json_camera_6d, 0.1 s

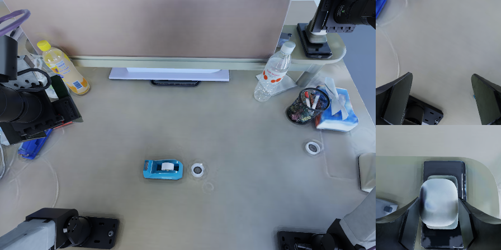R 412 -310 546, 6 -52 85, 100 3 -5, 53. L -314 -1 429, -20 0 98, 90 -40 19, 87. Camera 554, -3 -46 -89
{"right": {"position": [0.412, -0.310, 0.546], "rotation": [0.004, -0.853, -0.522, 0.998, 0.035, -0.050], "gripper": 0.053}, "left": {"position": [-0.314, -0.001, 0.429], "rotation": [-0.395, -0.915, -0.082, 0.896, -0.403, 0.185], "gripper": 0.087}}

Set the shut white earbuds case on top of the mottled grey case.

{"right": {"position": [0.417, -0.313, 0.544], "rotation": [0.015, -0.843, -0.537, 0.996, 0.058, -0.062], "gripper": 0.042}, "left": {"position": [-0.314, -0.001, 0.429], "rotation": [-0.395, -0.915, -0.082, 0.896, -0.403, 0.185], "gripper": 0.087}}
